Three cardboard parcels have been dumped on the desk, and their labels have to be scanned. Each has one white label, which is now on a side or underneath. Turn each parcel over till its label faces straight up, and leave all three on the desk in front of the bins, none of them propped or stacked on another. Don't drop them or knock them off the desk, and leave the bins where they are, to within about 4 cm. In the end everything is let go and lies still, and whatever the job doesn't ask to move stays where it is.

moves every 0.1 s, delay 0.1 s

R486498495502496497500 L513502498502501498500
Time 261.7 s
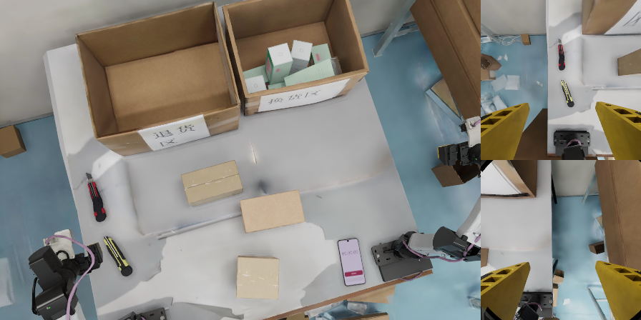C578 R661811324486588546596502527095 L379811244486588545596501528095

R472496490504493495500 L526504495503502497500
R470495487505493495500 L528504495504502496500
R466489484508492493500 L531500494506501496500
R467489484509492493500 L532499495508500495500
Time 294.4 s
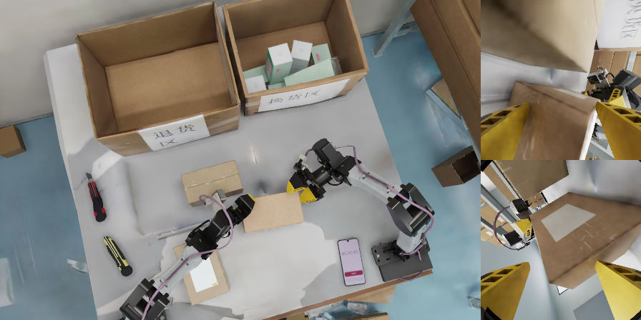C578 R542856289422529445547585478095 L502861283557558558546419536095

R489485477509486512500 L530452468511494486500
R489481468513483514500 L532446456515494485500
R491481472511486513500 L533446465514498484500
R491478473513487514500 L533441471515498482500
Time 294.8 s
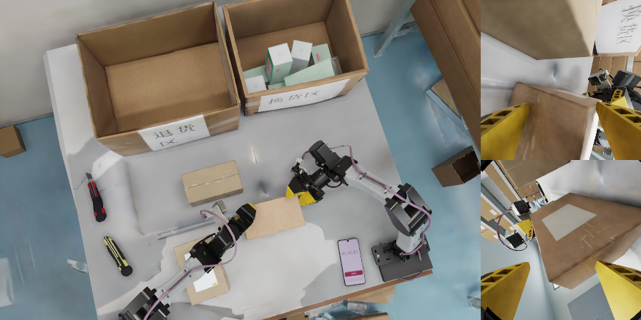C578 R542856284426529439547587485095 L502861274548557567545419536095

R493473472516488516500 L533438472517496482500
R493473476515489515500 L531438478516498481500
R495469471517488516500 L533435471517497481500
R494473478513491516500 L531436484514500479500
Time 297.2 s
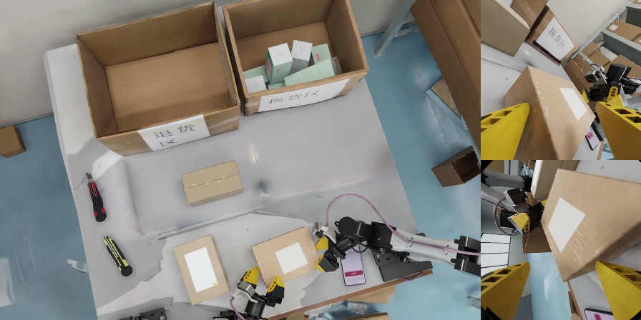C578 R560857238427551455519579559095 L520857228534502594565428477095

R495501509504508505500 L504503495501500500500
R497503511503507503500 L501505497501500502500
R500501513503506503500 L498503498
R502499513503506504500 L495502498
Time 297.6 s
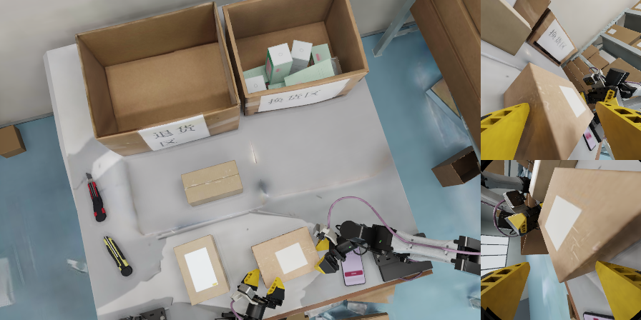C578 R560859237425551457519578560095 L520858226533500594564426477095

R503497513503505504500 L493503497500500503500
R504495512504504504500 L492502496500500503500
R505495512503504504500 L493499496
R507498510503503503500 L493496496
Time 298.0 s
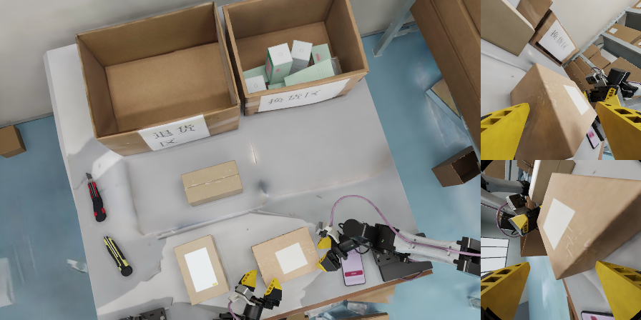C578 R562858240423550460520578560095 L517860225533501594566428478095

R506500508503502502500 L496493497
R503501506503502501500 L498491499
R501500505502502501500 L500489500
R500500505502502502500 L500490500
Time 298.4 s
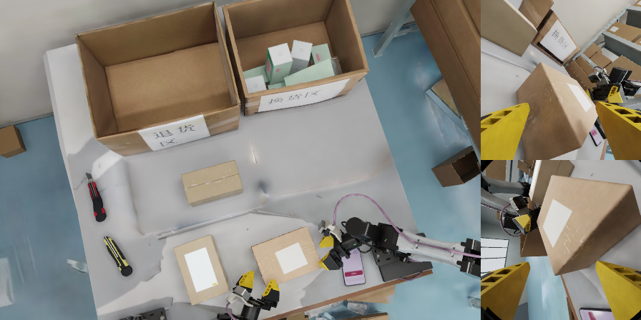C578 R563858240423550460520578560095 L516861224533501594566429478095

R499499505502502502500 L501489500
R499499505503502502500 L501489500
R499499506503502502500 L501489500
R499499506503502503500 L501489500
R499498506503502503500 L501489500
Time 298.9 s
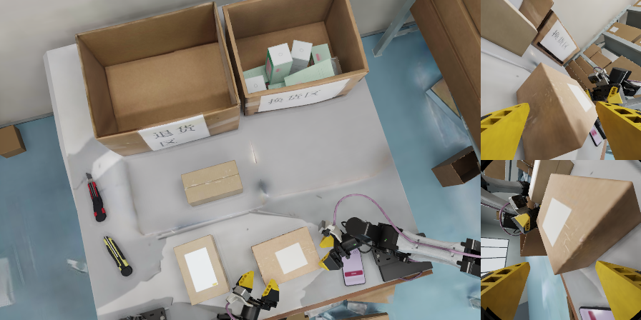C578 R564859240424551460520578560095 L516861224533501594566428478095

R499498506503502503500 L501491500
R499498506502502503500 L501494500
R499498506502502503500
R499498506503503503500
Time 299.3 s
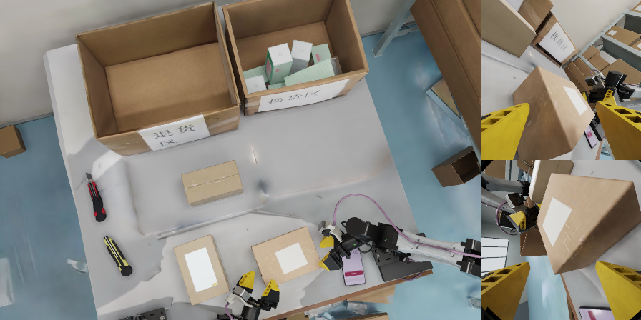C578 R564859240424550459520578559095 L516858224533500594564427478095

R498499506503503502500
R498499506503503502500
R498498506503503502500
R498499507503503502500
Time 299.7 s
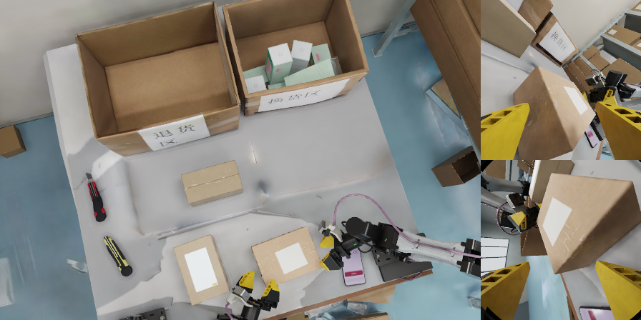C578 R564859240424550459520578559095 L516858224533500594565427478095

R498499507503503502500
R498498507503503502500
R498498506503503502500
R496499517502505502500 L498486496499500500500
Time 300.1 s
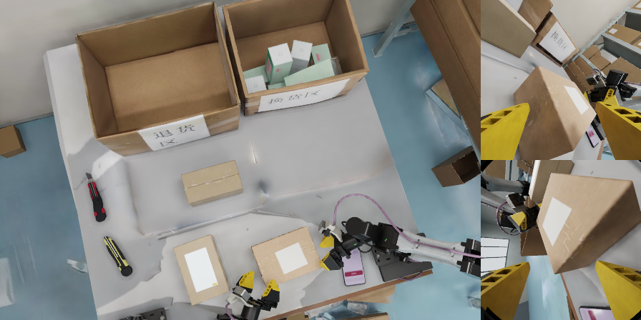C578 R564859240424550459520578559095 L516859224533501594565428478095

R493498529501507501500 L497472492497500499500
R493498530501507501500 L496470492496500498500
R488494533500507501500 L495470502494501497500
R483490535500507503500 L493478515492502500500
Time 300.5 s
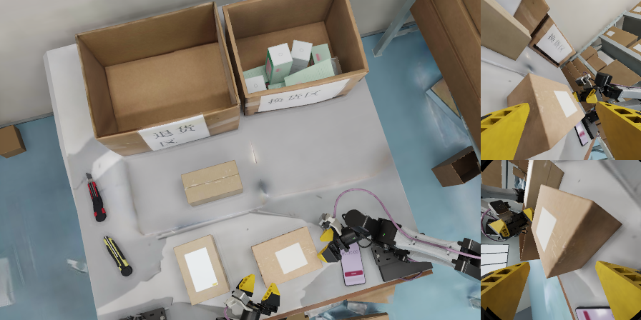C578 R563860246423552463526579556095 L516848222534501594562425478095

R480490540499508502500 L493481520490504502500
R478490539499507502500 L492485531488505501500
R477489535499506503500 L493492536486506501500
R476489534500505503500 L495498539485507501500
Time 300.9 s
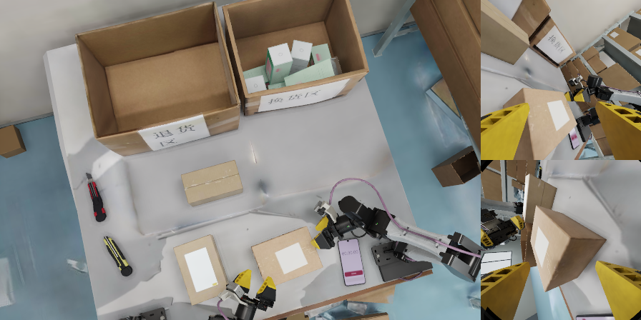C578 R558860257421552467532580550095 L512838229536508593560422484095

R476491532500505503500 L494502539483508501500
R475491532500506503500 L493502537483508500500
R474491531499506503500 L492501536482508498500
R473491531499506503500 L489502535482508497500
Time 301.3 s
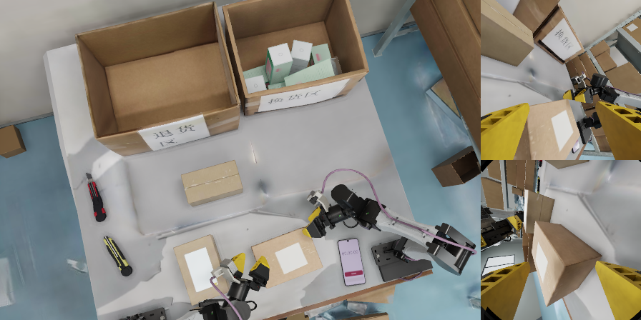C578 R552860265421552468535582546095 L507836243540522589560421493095

R471490531499506503500 L486503533481508497500
R471490530499507503500 L484502532482508497500
R471491530498507503500 L482501530482507496500
R471492530498507503500 L481500528482507496500
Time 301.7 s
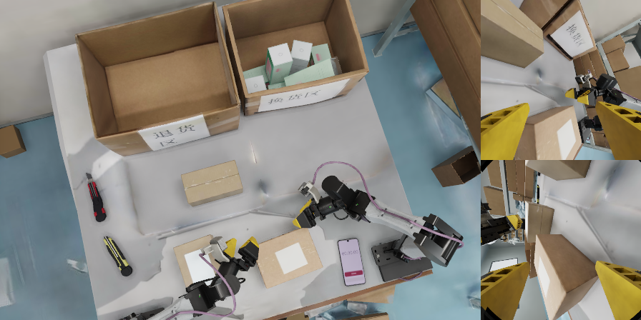C578 R544859272420551469537583542095 L499837255543537583559420505095

R471493531498507503500 L479499526482507495500
R470492530498507503500 L477498524483507495500
R470492530498507503500 L475498522483506495500
R470492530498507503500 L474498521484506495500
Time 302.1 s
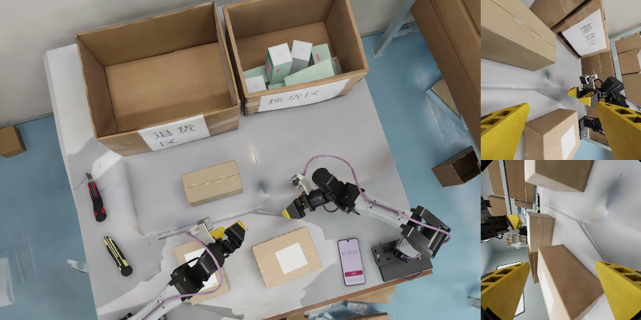C578 R536859279419550470539585536095 L489837265546549574558420517095

R469493531498507503500 L473497520484506494500
R469494531498508502500 L471497519485506494500
R469495531497508502500 L471497518485507494500
R469495532497508502500 L471499518485507494500
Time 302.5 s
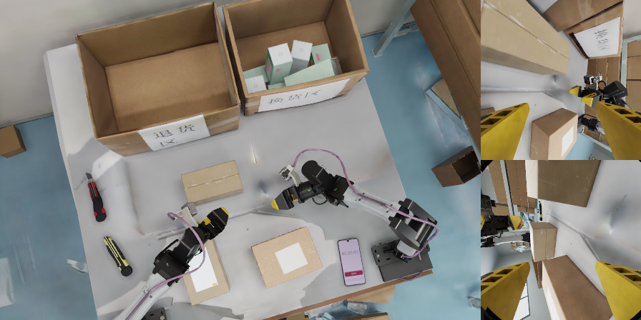C578 R527858285418548471540586531095 L477837273549559565555422530095

R469496533497509502500 L472502518485508494500
R469497533497509502500 L472508519485508495500
R470498534496509501500 L473516519484509494500
R470498535496510501500 L473519520483509493500
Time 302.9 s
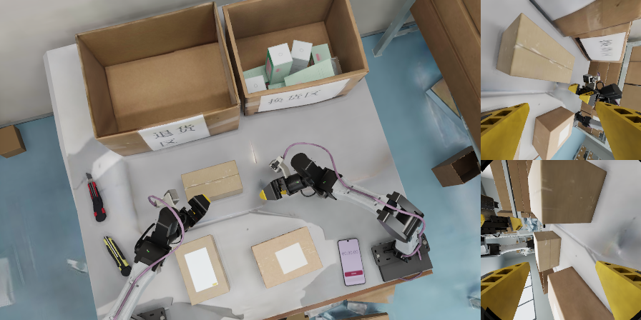C578 R517858292416546472540588525095 L464835280553563556551423539095

R470499535496510501500 L474518521484509492500
R472501535496510501500 L477519524485509491500
R472503535496511500500 L480522525486509490500
R473505535496511500500 L482525526486509489500
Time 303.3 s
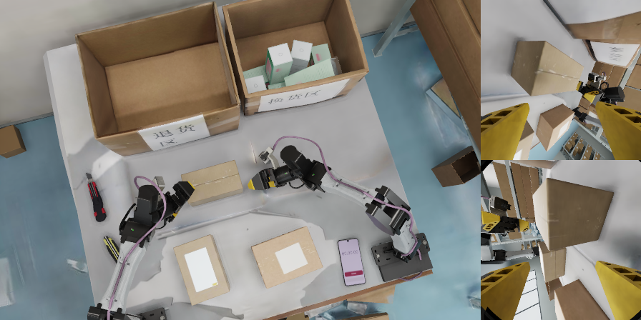C578 R507857300414543474539590519095 L453840289560567544548426548095

R475505534496511499500 L487531526486509488500
R477506533496511499500 L491534526487508487500
R479506532496511499500 L495535525488508487500
R486506527498509499500 L498525516491506490500
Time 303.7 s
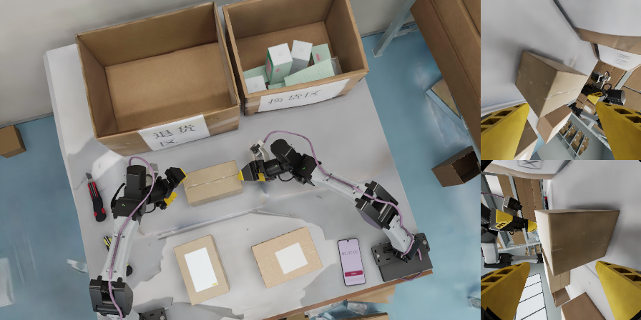C578 R499858306412541476539591513095 L448848298568566532543429555095

R489507524498509499500 L501523514493505491500
R491506523499508499500 L503521511494505492500
R490505523499508500500 L503523515495504492500
R491505522500508500500 L501527514494503493500
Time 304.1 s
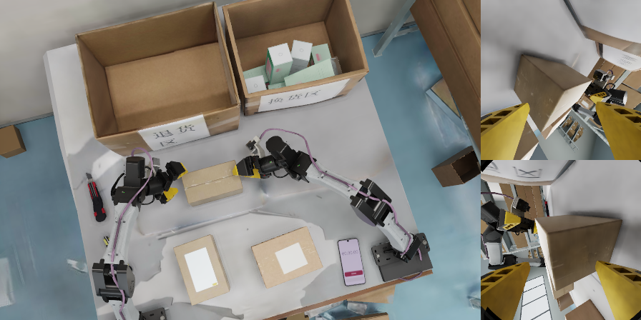C578 R495859309412541477540591508095 L448853303574563525541429557095

R493506521500508500500 L500525510494502494500
R494505520501508500500 L500520509495502495500
R494504519501507500500 L501516508496502495500
R495504519501507500500 L501516508496502495500
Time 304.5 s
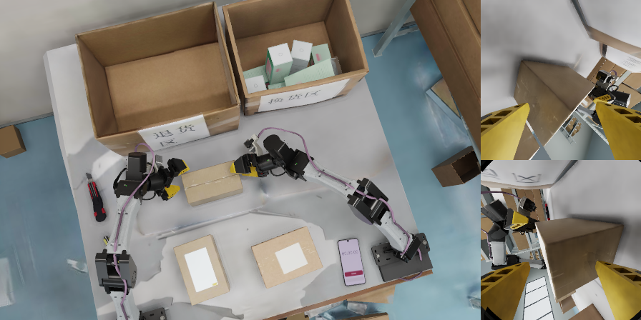C578 R493860311411540478540591506095 L448859305576562521541430559095

R495503518502507500500 L501518507496501495500
R496505518501507500500 L501520506495501496500
R496505518501507500500 L500519506495501496500
R496505517502506500500 L500516506496501496500
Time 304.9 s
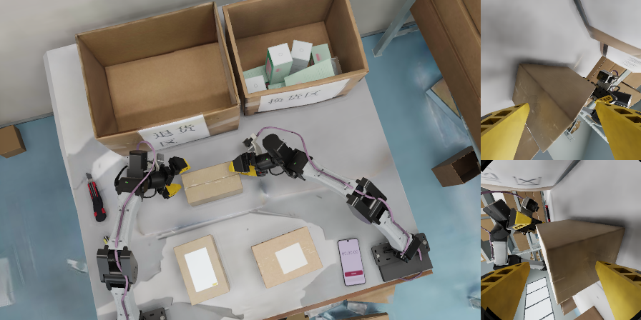C578 R492860312411540478540592505095 L449861307577560519540430559095

R497504516502506500500 L500513504497500496500
R498503516502506500500 L499512502497500497500
R498502516502506500500 L499512502497500497500
R498502515502506500500 L499512502497500497500
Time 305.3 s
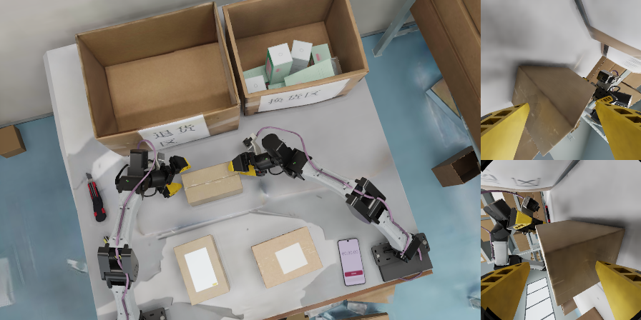C578 R492860312411540478540592504095 L449861307578560519540430559095

R498502516503506500500 L499512502497500497500
R498503515503506500500 L499512502497500497500
R498503515503506500500 L499512502497500497500
R498503515502506500500 L499511502497500498500
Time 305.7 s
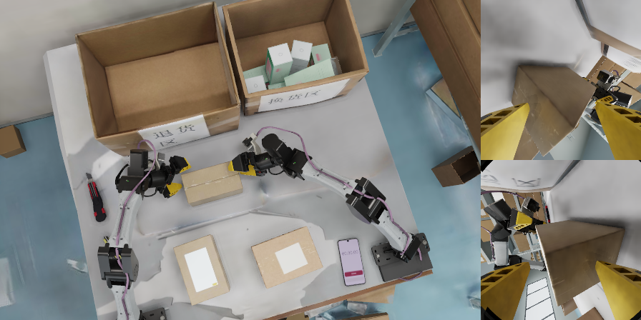C578 R492860312411540479540592504095 L450862307578560518539430560095

R498503515502505500500 L498508503
R498503515502505500500 L499501503
R498503515503505500500 L499496503
R499503514503505500500 L500496502
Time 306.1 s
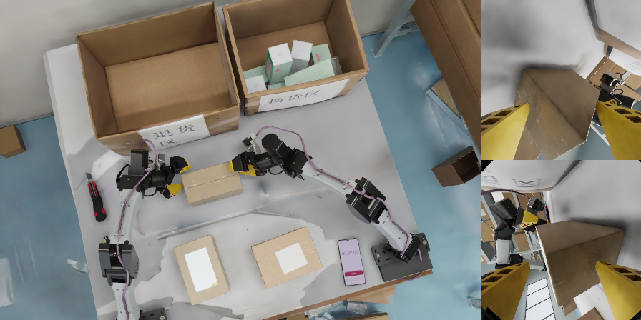C578 R492860312411540479540591504095 L449865307579559517539431561095

R499504514503505500500 L500498501
R499503514503505501500
R499503514503505501500
R502503515503505501500
R504503516503505501500
R505504516503505501500
R505503515503505501500
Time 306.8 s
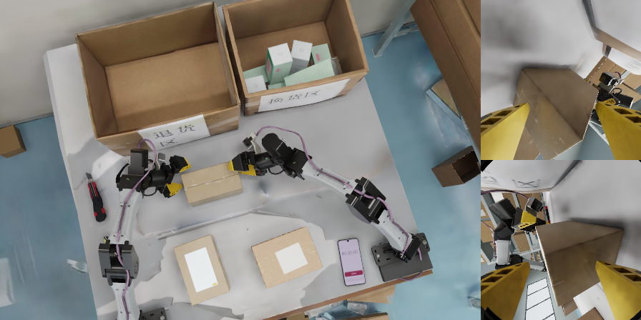C578 R492861313411541479541591503095 L449865308579559517539431561095

R503500514503505501500
R500497513504504502500
R500495512504504502500
R500495512504504502500
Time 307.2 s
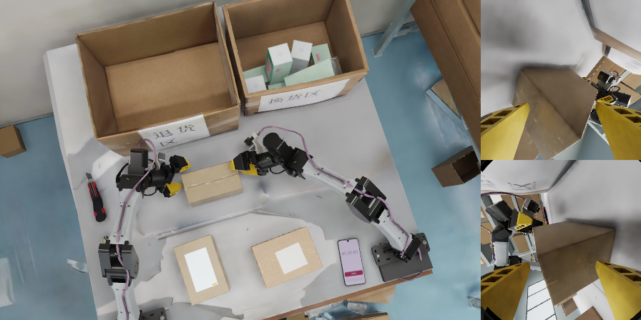C578 R493862313411541479542591502095 L449864308579559517538431561095

R500495512504504502500
R500496512504504502500
R500496512504504502500
R500496512504504502500
R499496512504504502500
R499495511504504502500
R500496510503503502500
R499496508503503502500
R499497507503503502500
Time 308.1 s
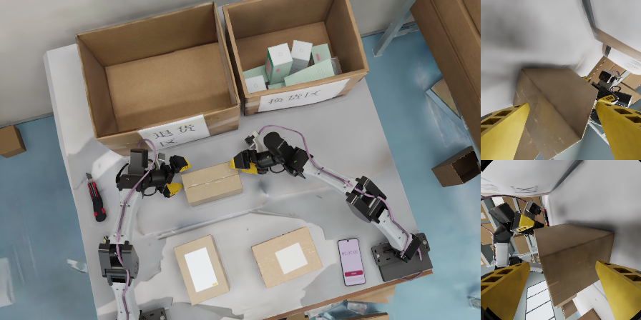C578 R493862315411541481541591503095 L449864308579559517538431561095

R499497506502502501500
R500498505502502501500
R500498505
R500498505
R500498505
R500498505
R500498505
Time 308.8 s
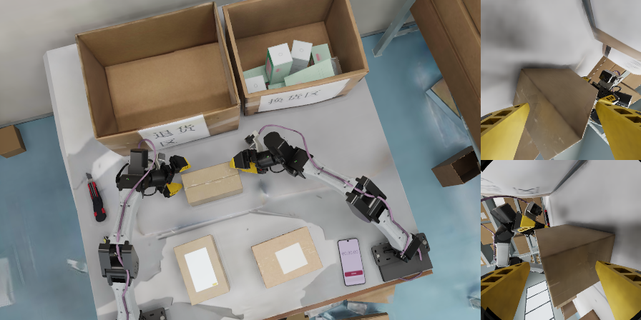C578 R493862315410541482541591504095 L449864308579559517538431561095

R500498504
R500498503
R500499501
hold
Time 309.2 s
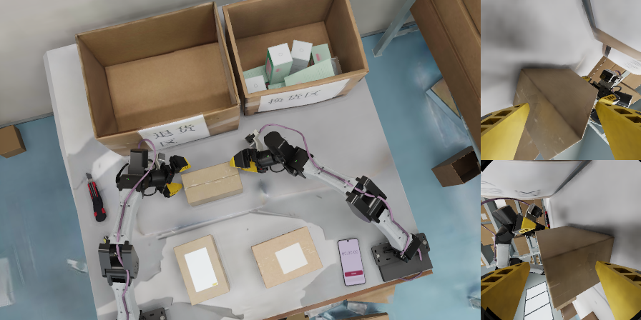C578 R493862316410540483540591504095 L449864308579559517538431561095

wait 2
R500498501
R500498501
hold
R500498500
R500498500
hold
R488496496 L508498502501500499500
R475495491501499501500 L517497503
R473491487501497503500 L522494503502502497500
R477496481500495503500 L523492502503503496500
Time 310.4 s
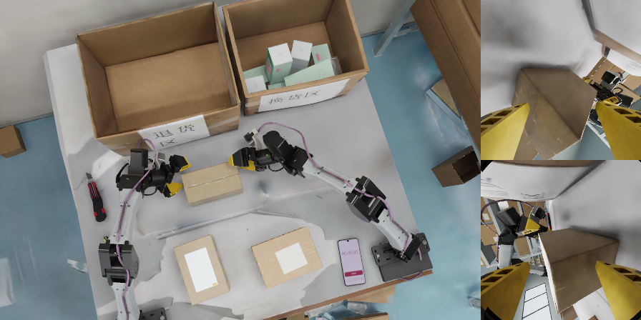C578 R490858317409538485538592506095 L450864308579559517537431562095

R485502478498495501500 L523490501504504495500
R486497477498494502500 L524487501505505494500
R494499481498492502500 L532486503506504494500
R503499484498491502500 L541486504506502495500
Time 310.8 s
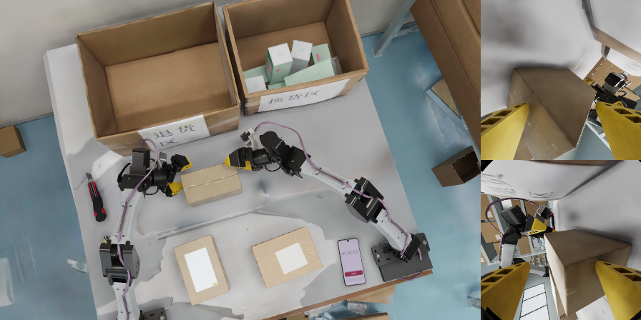C578 R488856317408537485536593508095 L451864308579558517537432563095

R514500488498488502500 L553485507507501495500
R523501490498486501500 L563484507508500495500
R528497489499484502500 L570482507509499495500
R530492486499483502500 L573480507510498495500
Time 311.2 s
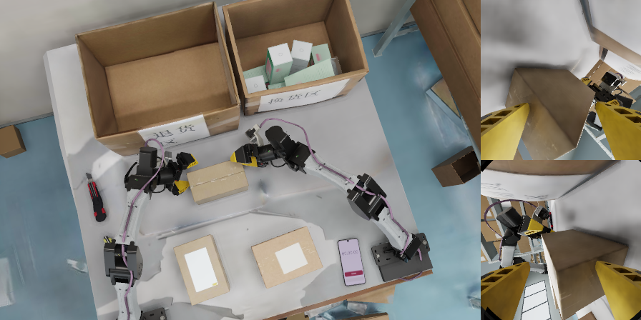C578 R495858321409537482537593508095 L458864311579558520533432565095

R530488482501482504500 L571473510514498496500
R528484479503481506500 L569467512517497497500
R523481475503481507500 L562464513518497497500
R521476471505481509500 L558457513522496497500
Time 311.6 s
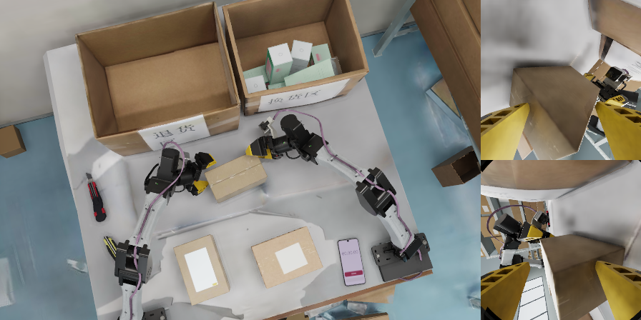C578 R509859328410539478537592513095 L475864311577559524532431566095

R520472467507480511500 L556448513526496497500
R521467465509480512500 L556440513530496497500
R510467464506481512500 L545441512527497496500
R499467464504482511500 L535442511524498494500
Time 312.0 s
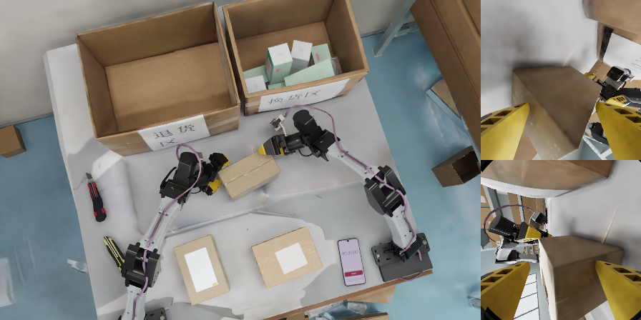C578 R518859329411539478535591521095 L485864312574560531532428562095

R503465462506482513500 L536435510527497495500
R500466461504482513500 L532435510526498494500
R498466462502483512500 L531435509526500494500
R503464465505483514500 L538428507529499494500
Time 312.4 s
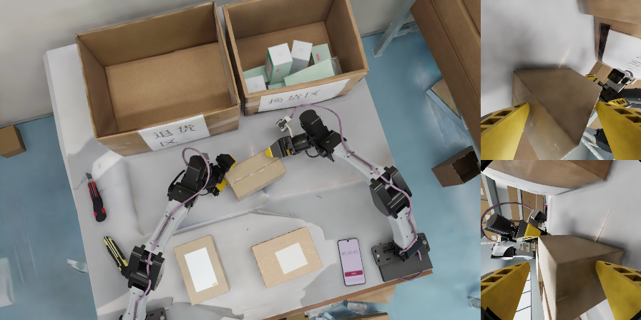C578 R523858328411540478533590528095 L490863312571561536533427559095

R500465464503483514500 L534430508528499493500
R497465465502483513500 L532430507526500492500
R490465469501484512500 L527431508524502490500
R491466467502484512500 L527431508524501490500
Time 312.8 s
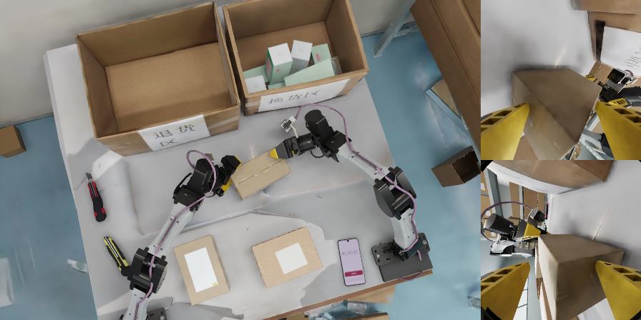C578 R527858327411539477531590532095 L493862311568562540535425556095

R491466467501485512500 L527431508524501490500
R491466467500485512500 L527431508524502490500
R490467467499485511500 L526431508524502490500
R489467468499485511500 L525431508523502489500
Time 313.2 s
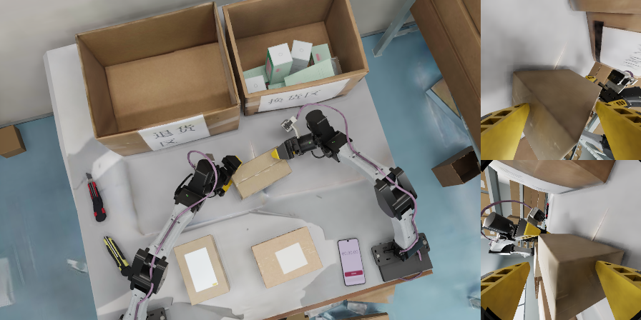C578 R527858327411539477530589534095 L494862311567562541535425555095

R488467468499485511500 L525431508523502489500
R488467468498485511500 L525432508523503489500
R488467468498485511500 L525432508523503489500
R488467468498485511500 L525431507523503489500
R488467468498485511500 L525431507523503489500
R488467468498485511500 L525432507523503489500
R488467468498485511500 L525431507523503489500
R489467468498486511500 L525431507523503489500
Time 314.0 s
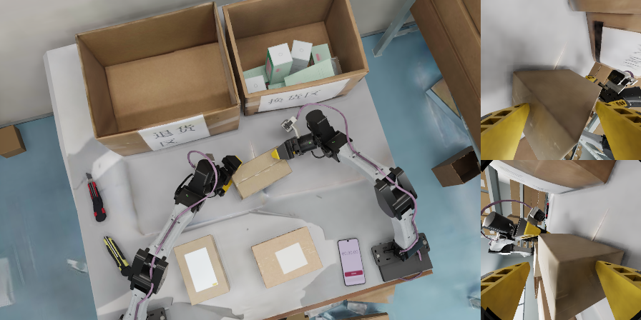C578 R527857327411538477529589535095 L494862311567562541536425555095

R489469469498486511500 L525432508523503489500
R500500500500500500500 L500500500500500500500
R500500500500500500500
L502498500
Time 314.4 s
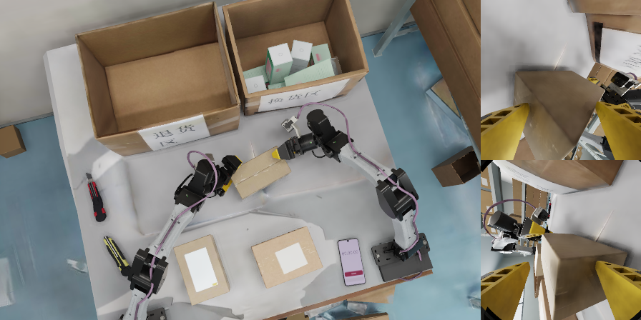C578 R527855327410537477528589537095 L493862311566563541536425556095

L505495500
R502496492502498503500 L511481498510501499500
R503491484505496506500 L517467495516501499500
R503490482505496506500 L516464495518501499500
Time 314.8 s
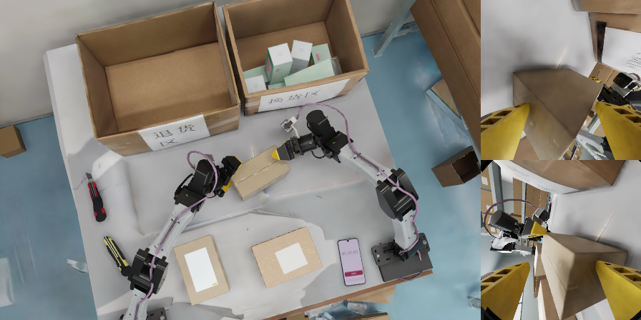C578 R527855326410537477527589538095 L493863311566563541536426556095

R503486479506494508500 L521448494524501498500
R501482477508493510500 L526434494529502497500
R500482479508493510500 L526431496529502496500
R499478476509491512500 L530420498533503494500
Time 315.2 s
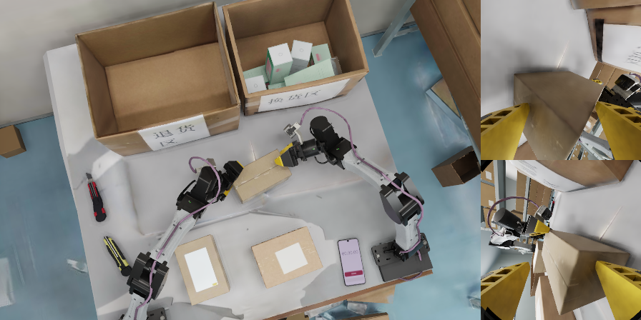C578 R529853321409535478523587543095 L494863307563563545540424551095

R497480480507492510500 L527422503530503492500
R496485482505492508500 L525425506528503491500
R495487485503493507500 L523427507526503489500
R494489485502493506500 L523429507525503489500
